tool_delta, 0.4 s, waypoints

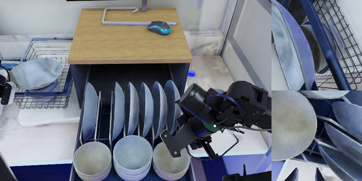R 141 571 400, -28 90 33, -48 -43 76, 22. L -425 588 621, 51 61 61, -31 79 -53, 4. Camera 741, 1 70 71, 100 -1 0

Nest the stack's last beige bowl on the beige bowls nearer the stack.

R386504523496483535501 L573442451500499435496
